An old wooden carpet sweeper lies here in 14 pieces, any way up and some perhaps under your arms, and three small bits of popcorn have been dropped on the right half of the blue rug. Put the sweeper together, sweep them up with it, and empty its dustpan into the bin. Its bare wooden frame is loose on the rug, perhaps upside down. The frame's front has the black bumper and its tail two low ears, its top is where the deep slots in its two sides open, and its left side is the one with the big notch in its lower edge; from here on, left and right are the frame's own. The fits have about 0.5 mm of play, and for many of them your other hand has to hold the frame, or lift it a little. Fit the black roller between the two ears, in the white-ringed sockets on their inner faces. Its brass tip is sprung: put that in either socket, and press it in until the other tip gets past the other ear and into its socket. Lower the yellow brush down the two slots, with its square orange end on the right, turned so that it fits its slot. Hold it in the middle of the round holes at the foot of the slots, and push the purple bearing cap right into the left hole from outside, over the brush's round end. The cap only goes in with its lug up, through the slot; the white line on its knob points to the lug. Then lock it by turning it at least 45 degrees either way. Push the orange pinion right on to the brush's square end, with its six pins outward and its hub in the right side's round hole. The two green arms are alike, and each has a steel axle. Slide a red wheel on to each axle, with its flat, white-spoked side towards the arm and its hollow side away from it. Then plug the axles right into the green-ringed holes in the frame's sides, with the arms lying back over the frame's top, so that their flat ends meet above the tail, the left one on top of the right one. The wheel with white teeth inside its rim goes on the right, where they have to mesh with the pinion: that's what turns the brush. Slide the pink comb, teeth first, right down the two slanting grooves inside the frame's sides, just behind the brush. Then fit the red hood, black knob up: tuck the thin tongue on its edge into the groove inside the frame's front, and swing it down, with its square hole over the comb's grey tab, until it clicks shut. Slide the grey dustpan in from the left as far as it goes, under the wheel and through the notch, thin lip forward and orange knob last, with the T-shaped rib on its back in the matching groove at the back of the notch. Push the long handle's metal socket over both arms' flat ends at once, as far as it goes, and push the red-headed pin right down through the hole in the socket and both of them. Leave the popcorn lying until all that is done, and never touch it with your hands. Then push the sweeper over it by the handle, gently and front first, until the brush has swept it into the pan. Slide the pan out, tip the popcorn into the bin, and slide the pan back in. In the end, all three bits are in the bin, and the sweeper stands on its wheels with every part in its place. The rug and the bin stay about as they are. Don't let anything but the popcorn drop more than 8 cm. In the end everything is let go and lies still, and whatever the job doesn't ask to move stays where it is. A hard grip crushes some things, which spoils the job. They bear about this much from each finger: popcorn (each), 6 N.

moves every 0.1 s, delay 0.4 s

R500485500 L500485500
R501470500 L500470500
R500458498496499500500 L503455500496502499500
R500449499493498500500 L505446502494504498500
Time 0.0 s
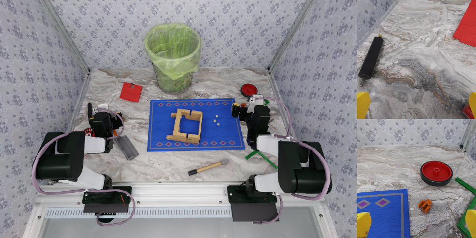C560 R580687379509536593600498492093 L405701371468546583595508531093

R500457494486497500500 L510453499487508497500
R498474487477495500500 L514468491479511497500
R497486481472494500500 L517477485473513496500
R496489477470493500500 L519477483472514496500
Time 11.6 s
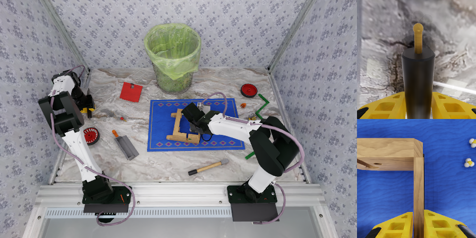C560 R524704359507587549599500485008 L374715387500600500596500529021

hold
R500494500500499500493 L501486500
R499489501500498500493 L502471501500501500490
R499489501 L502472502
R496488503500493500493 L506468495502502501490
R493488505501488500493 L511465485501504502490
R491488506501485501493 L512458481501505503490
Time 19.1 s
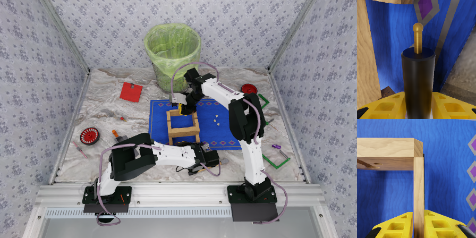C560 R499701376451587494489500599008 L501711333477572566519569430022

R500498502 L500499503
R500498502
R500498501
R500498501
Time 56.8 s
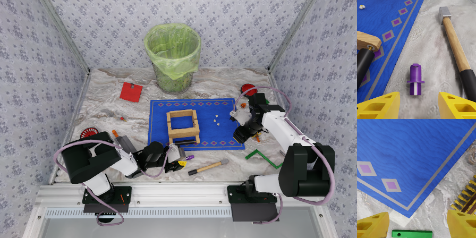C560 R573699345495599516580494559056 L504708318585547523526500403035

R518492528509517505500
R516493526509516504500
R520496525508517504500
R513494522508513504500
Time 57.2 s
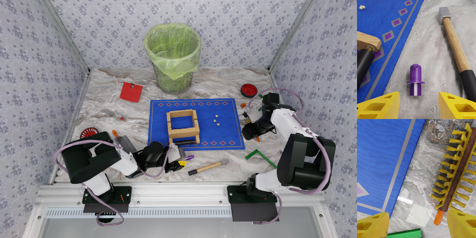C560 R585702349497599516594497535056 L504708318585547523526500403035

R508495522508509503500
R505496522508507503500
R504499521507506503500
R503498519507505503500
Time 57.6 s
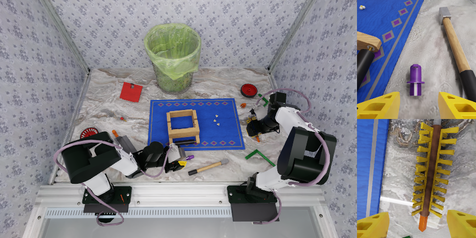C560 R592704352498598518598498520056 L504708318585547523526500403035

R500497518507504502500
R498497517507503502500
R496500515506502503500
R494502513505501503500
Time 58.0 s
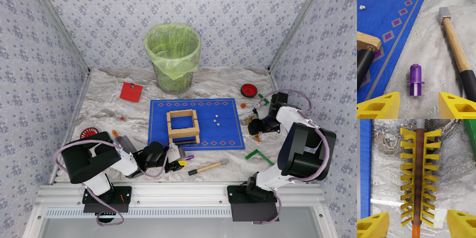C560 R594706354499598520599498515056 L504708318585547523526500403035

R493503511504501503500
R493501509504501503500
R493500507503501503500
R493499506503501503500
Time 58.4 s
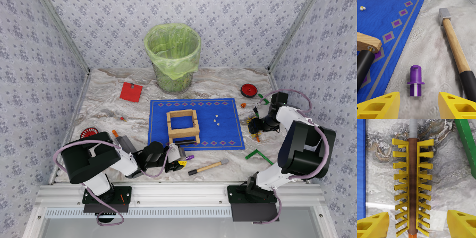C560 R595707356499597522599498513056 L505708318585547523526500403035

R493499506503500503500
R493499505503500503500
R492499505503500503500
R493499504502501503500
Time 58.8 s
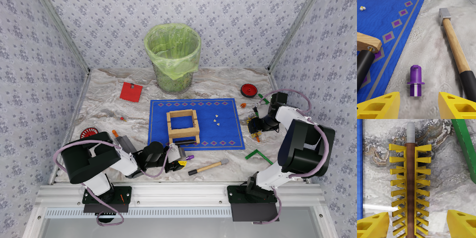C560 R595708357500597523599497513056 L505708318585547523526500403035

R495498504
R496498503
R498498502
R499499501
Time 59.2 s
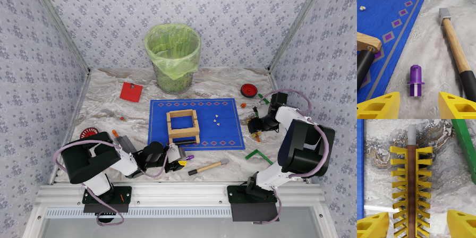C560 R595708357499597524599498512056 L505708318585547523526500403035

hold
hold
R499506502 L502506503501500498500
R498511504 L504511506501499497500
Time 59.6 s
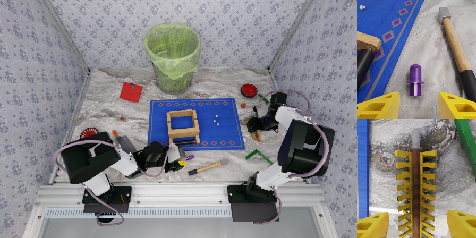C560 R594708358497597525599500511056 L504708318585547523526500403035

R498516504 L505515509501499496500
R499515501 L504510508501499496500
R501512501 L506502507502499495500
R501509501 L508498505502500494500
R501510501 L508502504502500495500
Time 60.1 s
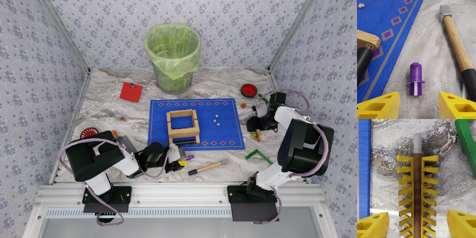C560 R593709359497596526599500512056 L505710318585548523526499403035

R501511499 L506507503501500497500
R501511499 L505507502
R501510499 L505505502
R501509499 L505505501
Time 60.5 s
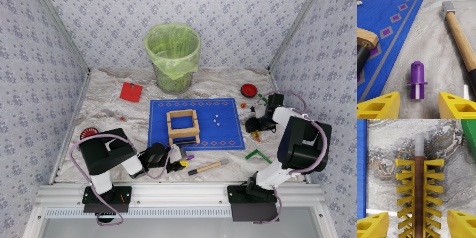C560 R593712360497596526599500512056 L506712319586546523526500403035

R501507498499500499495 L503505501500500498495
R501506498499500499495 L501505500499500499495
R500505498 L500504500
R501505497 L500503500
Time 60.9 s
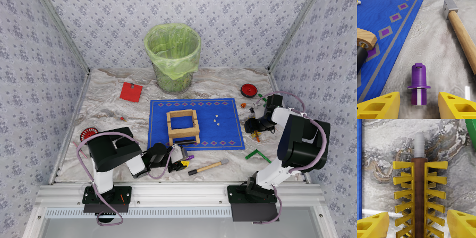C560 R593714360497596527599500512056 L508714320586545523526500403035

R501505497 L500503500
R501504497 L499504500
R502502498499500500494 L499504500499500499494
R502501499499500499494 L499503500500500499494
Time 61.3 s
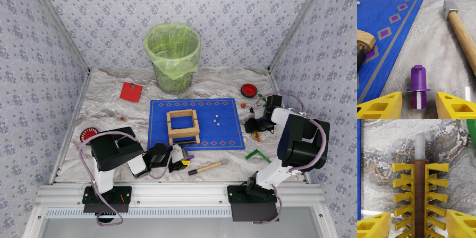C560 R593714361497596527599500512052 L509714320587544523525501403031

R502501499
R502500499
R502500499 L498501499
L498501499
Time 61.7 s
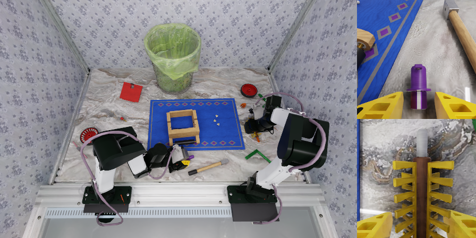C560 R592715360497596526599500512048 L509715320587544523526500403027

R501500499500500500460 L498501499499500501475
R501499499500500500460 L498502499499500501475
R501500499500500500473 L499502499499500501480
R498504494497500501486 L499502498499500501480
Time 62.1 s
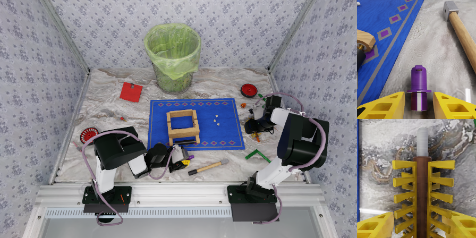C560 R592716360497597526599500512047 L509715320587543523526500403025

R497503495498500501486 L499501499499500501480
R498503495498500501486 L498501499
R498503495 L498501499
R498503496 L499502499
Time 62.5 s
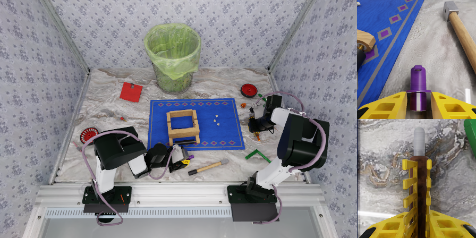C560 R593715361498596528599498512015 L509715320587543523526500403021

R498503496 L499501499
R499503496 L499501499
R499503496 L499501499
R498503496 L499501499
R498503497 L499502499
R498503496 L499502499
R499503496 L499501499
R499503496 L499501499
R499503496
R498503496
R498503496
R498502496
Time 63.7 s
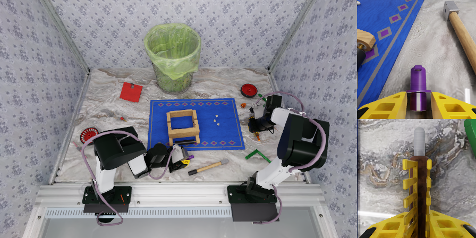C560 R593715361498596528599498512015 L509715320587543523526500403021

R499503496 L500500500
R499503496 L500500500500500500515
R499503496 L500500500500500500515
R498503496 L500500500500500500513
R498503496
R498503496
R499503496
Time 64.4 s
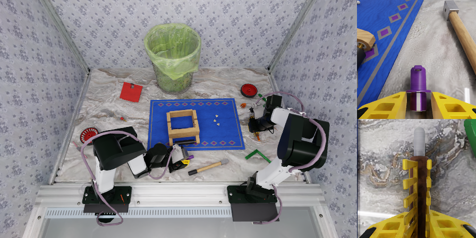C560 R593715361498596528599498512015 L509715320587544523526500403028

R499503496 L494493501
R499503496 L489487502500499500500
R498503496 L485480501
R498503496 L486475501
R499503496 L492481501502500498500
R499503496 L497491500
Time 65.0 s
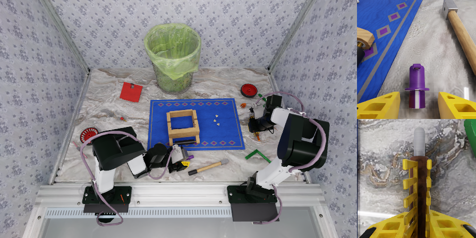C560 R593715361498596528599498512015 L508715320587545523526499403035

R499502496 L500498501
R498502496 L501498501
R498502496 L502496502502502498500
R498503496 L503495502502502497500
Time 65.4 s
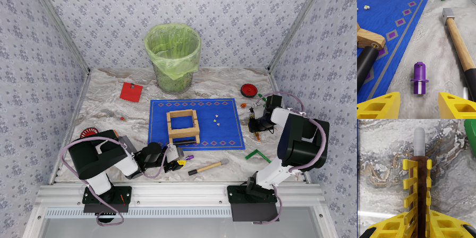C560 R593715361498596528599498512015 L503709319586545524528499404035

R499503496 L503494502502501497500
R499502496 L503494502503501498500
R499502496 L503495502503501498500
R498503496 L503495502502501498500
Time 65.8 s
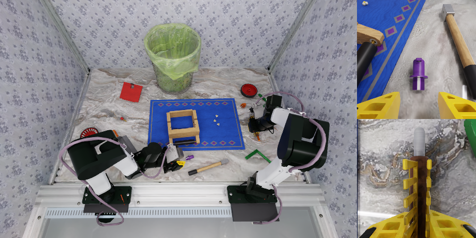C560 R593715361498596528599498512015 L503710319586546524528498404035

R498503496 L503495502
R498502496 L502496502
R499502496 L502497502
R499502496 L502498502
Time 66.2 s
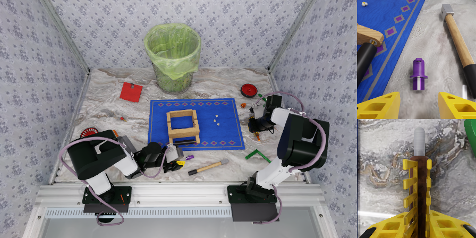C560 R593715361498596528599498512015 L503709319586546523527499404035

R499502496 L502498502
R498502496 L502499501
R498503496 L506504500
R498503496 L509508500
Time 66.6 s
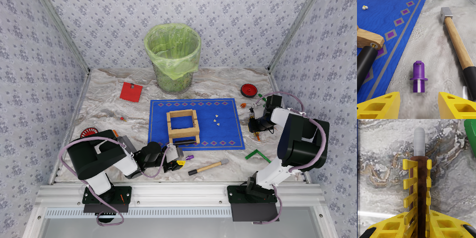C560 R593715361498596528599498512015 L503709319587544523526499403035

R499503496 L511512499500501501500
R499502496 L509510498
R499502496 L509506498
R498502496 L508506498
R498502496 L507508499
R499502496 L507509499
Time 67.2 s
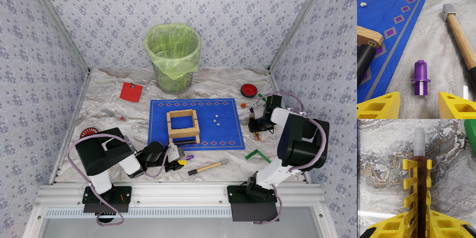C560 R593715361498596528599498512015 L505711320586545523526499403035

R499503496 L506507499
R499502496 L506506500
R498503496 L504504500500498500495
R498502496 L503504500500498500495
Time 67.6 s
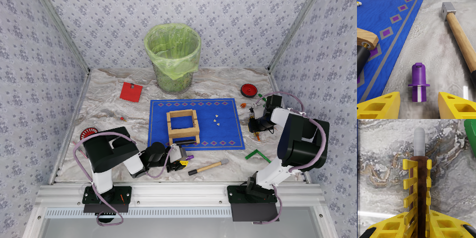C560 R593715361498596528599498512015 L507713320587545522525499403035

R498502496 L502503499
R499502496 L501503498
R499502496 L501503498
R499502496 L501504498
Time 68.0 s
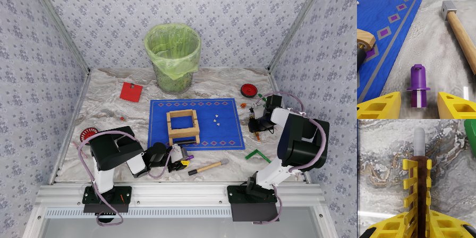C560 R593715361498596528599498512015 L508714320587544522524500403032

R499502496 L500504499499498502494
R498502496 L499504501499498501494
R498502496 L499502502
R498503496 L499502501
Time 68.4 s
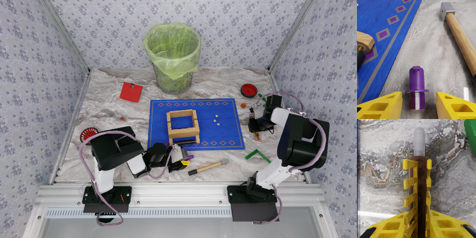C560 R593715361498596528599498512015 L509714320588543521524500403031

R499503496
R499502496
R499502496 L500500500500500501475
R498502496 L500500500500500501475
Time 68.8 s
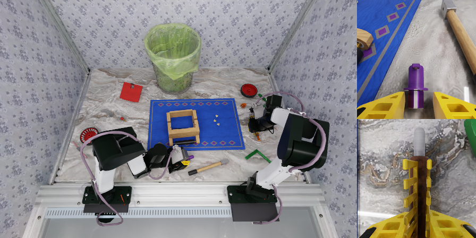C560 R593715361498596528599498512015 L509715320587544522525500403025

R498502496 L500500500500500501488
R498502496 L500501499500500501488
R499502496 L499501499500500501488
R499502496
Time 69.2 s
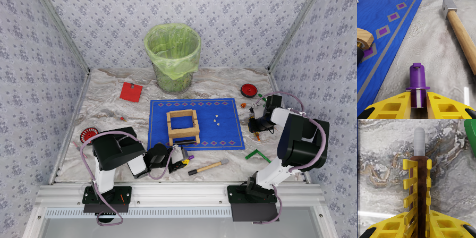C560 R593715361498596528599498512015 L509715320587544523525500403013

R499502496
R498503496
R498502496
R498502496
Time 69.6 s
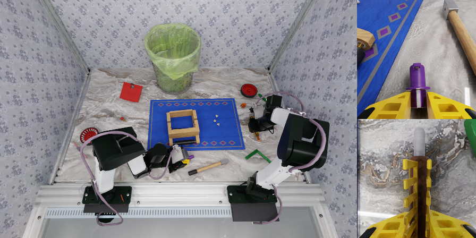C560 R593715361498596528599498512015 L509715320587544523526500403013

R499502496
R499502496
R499502496
R498502496
R498502496
R498502496
R499502496
R499502496
R499488497 L499486502
R499473499 L498471505500499500490
R491467500499495500490 L494459511
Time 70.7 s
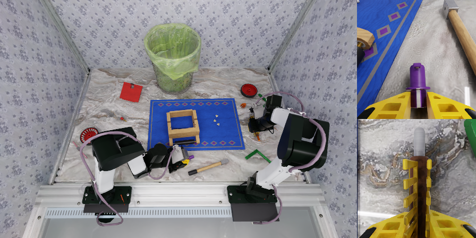C560 R593715361498596528599498512015 L509715320586545523526500403013

R483461502500490500490 L490457516501500500490
R483460510504489499490 L488471516
R480459517507485499490 L485477517499504504490
R480460521509484499490 L484477516498507504490
R476461521510482499490 L483471518498509503490
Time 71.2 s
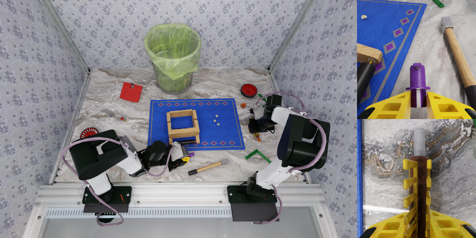C560 R592714358496598522599501513015 L508705321587543525527501404013

R481464521510485500490 L489475512499509501490
R474461522511481500490 L488480511499510501490
R468459523511478501490 L485487512498511501490
R459456523511473501490 L480484520499510501490
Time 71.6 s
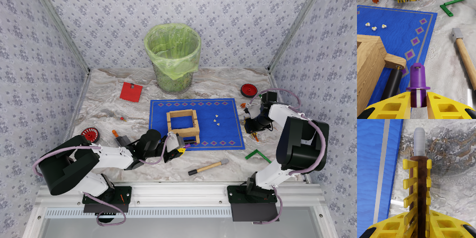C560 R585710357494598517597502525015 L503695328586545526528501404013

R456455523511471502490 L481477522501511499490
R459458520510473502490 L480484522501513498490
R461461518509474503490 L478495523501514498490
R467466516508479503490 L480505520499513499490
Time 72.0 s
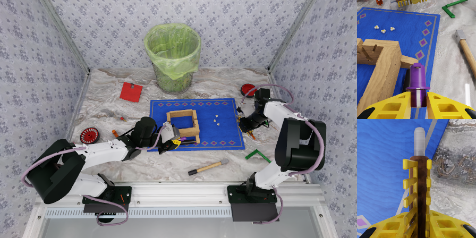C560 R577706358490598515591503542015 L498690334585548521524500403013

R464468516507477503490 L486515512498512499490
R460470516507475503490 L492517505498511498490
R454472515506472504490 L497517501499509497490
R452473514506471504490 L499516502500507496490
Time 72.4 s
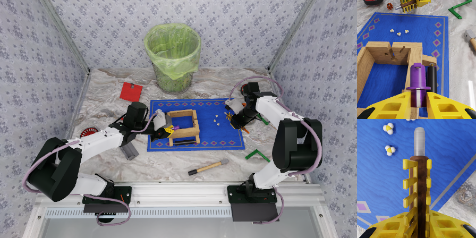C560 R565700360486598514577502564015 L490685345586548518519502402013

R452474513505471504490 L501508502501505496490
R451474513505470504490 L501503503501504495490
R451475513505470505490 L501499503502503495490
R451476512504470505490 L501499503501503495490
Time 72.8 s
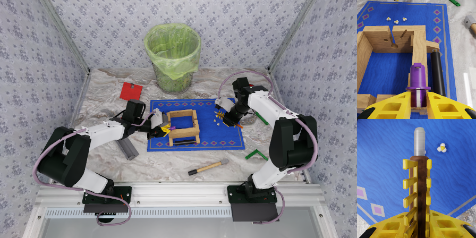C560 R554696361482598510560502580015 L487692346586551511513500401013

R453478510504471505490 L501500503501502495490
R456479509504473505490 L500500503501502495490
R464481506503478505490 L500500502501502496490
R470481506503482505490 L500500500500502497490
